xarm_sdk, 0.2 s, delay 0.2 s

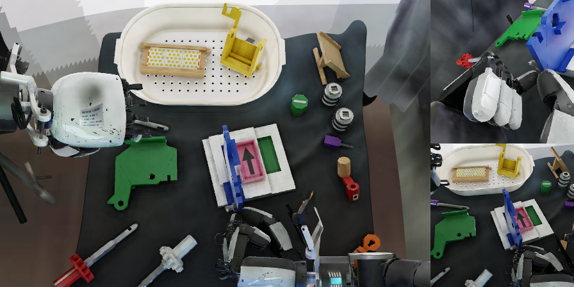R 338 7 33, 78 42 -46, 45 -89 -7, 1, tips 17 87 76, 17 61 79, 20 76 14, 36 76 4, 53 77 -6. L 398 207 188, -38 -20 -90, 31 -95 7, 20, tips 43 -93 60, 38 -47 63, 22 -65 6, 36 -66 -10, 51 -64 -22. Camera 148 15 843, 36 5 -93, 8 -100 -2
right.set_servo_cartesian([337.6, 7.5, 33.4, -172.0, -62.2, 19.5])
right.set_gripper_position(7)
right.move_thumb(17.4, 86.6, 75.7)
right.move_index(16.8, 61.4, 79.0)
right.move_middle(20.0, 76.1, 13.7)
right.move_ring(35.9, 76.3, 4.1)
right.move_little(52.8, 76.7, -5.9)
left.set_servo_cartesian([398.3, 206.9, 187.7, 175.3, 25.2, 16.4])
left.set_gripper_position(181)
left.move_thumb(43.1, -93.3, 60.1)
left.move_index(38.0, -46.7, 62.8)
left.move_middle(22.1, -65.3, 5.9)
left.move_ring(36.0, -66.0, -10.0)
left.move_little(51.0, -64.3, -22.3)

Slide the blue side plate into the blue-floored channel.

right.set_servo_cartesian([345.0, 9.1, 35.2, -171.1, -62.4, 17.5])
right.set_gripper_position(0)
left.set_servo_cartesian([398.3, 207.1, 187.6, 175.3, 25.2, 16.4])
left.set_gripper_position(240)
left.move_thumb(43.1, -92.5, 59.9)
left.move_index(37.9, -47.4, 62.5)
